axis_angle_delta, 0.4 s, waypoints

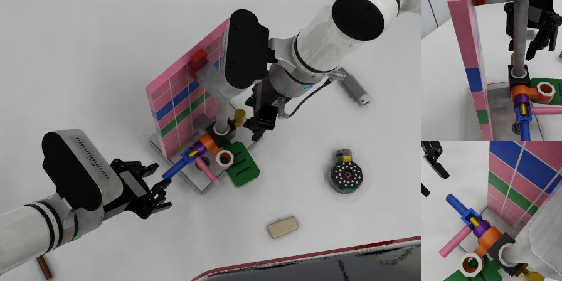R 401 -58 127, 11 25 -96, 97 -25 4, 29. L 320 100 129, 40 -59 -70, -85 -52 -4, 22. Camera 100 55 831, 35 -6 -93, -16 -99 0

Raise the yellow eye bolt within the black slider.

right position: 0.3 0.9 -2.8; rotation: -0.13 -0.97 -0.22 0.4; gripper: 3.0
left position: 0.0 0.0 0.0; rotation: 0.86 -0.05 0.51 0.1; gripper: 2.3
